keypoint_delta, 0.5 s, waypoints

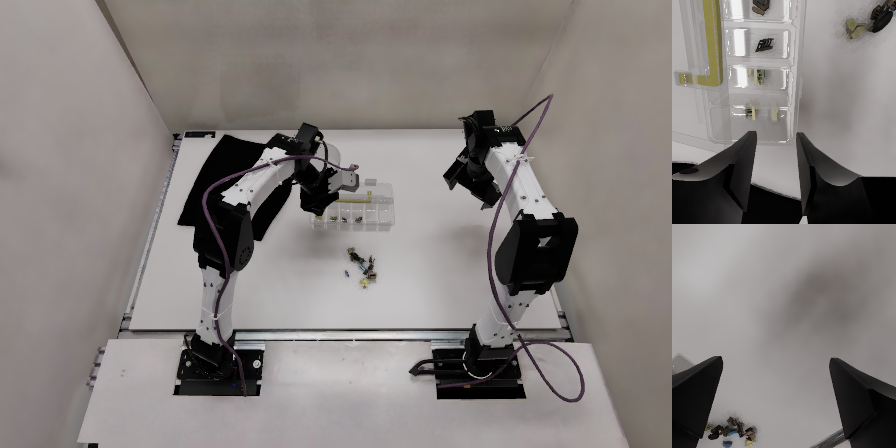R 339 788 571, 29 91 29, 71 -1 -70, 86. L -44 846 579, 49 87 2, 0 2 -100, 34. Camera 954, -1 85 52, 100 1 0

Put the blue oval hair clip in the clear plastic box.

R500500500503500496497500503 L579499381447510457494512456
